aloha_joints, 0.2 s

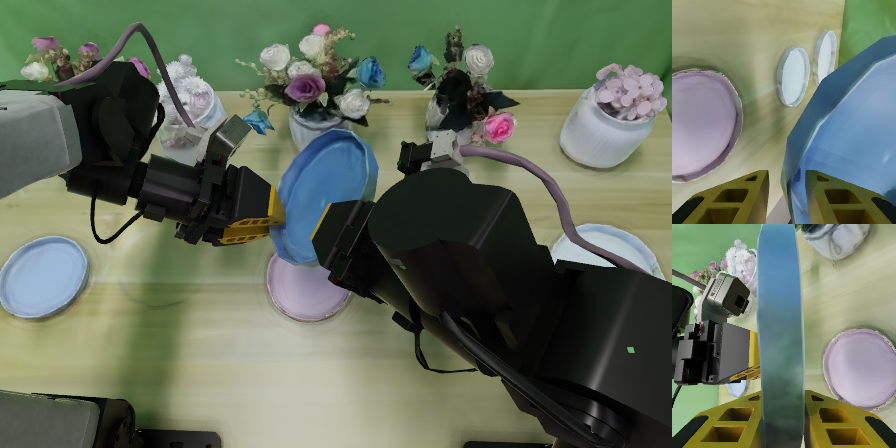R joints 58 51 39 -23 16 68, 192 2 198, 64 53 -56, -1 -72 -70, 15. L joints -2 86 50 -52 60 -3, 237 80 132, -1 -86 -51, 1 -51 86, 19. Camera -5 -4 575, 47 3 -88, 3 -100 -1
[-0.032, 1.508, 0.875, -0.913, 1.044, -0.049, 0.20, 1.016, 0.891, 0.674, -0.402, 0.271, 1.185, 0.15]

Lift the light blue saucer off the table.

[0.016, 1.515, 0.911, -1.015, 1.037, 0.031, 0.21, 1.016, 0.891, 0.674, -0.402, 0.272, 1.185, 0.00]
